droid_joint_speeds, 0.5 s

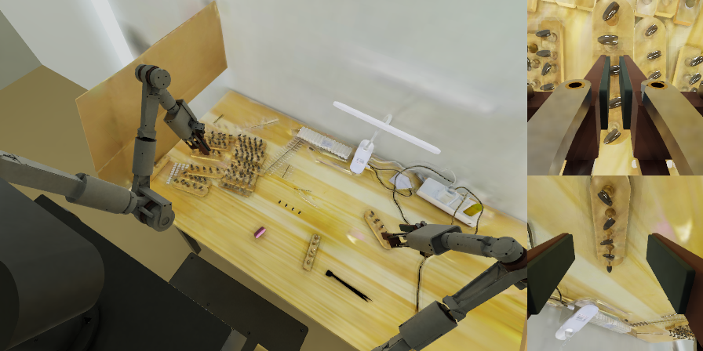R joints 126 -82 -71 -93 25 118 120, 522 -341 74, 28 37 -88, -81 59 -1, 54. L joints -112 -105 89 -118 -4 131 63, 477 300 79, 12 -31 -94, -94 -35 -1, 7. Camera 78 -165 853, 45 27 -85, 51 -86 0

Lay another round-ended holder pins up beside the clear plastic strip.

[0.00, 0.00, 0.00, 0.00, 0.00, 0.00, 0.00, 0.28, -0.25, -0.08, 0.52, 0.57, -0.27, -0.44, -0.44, 1.00]
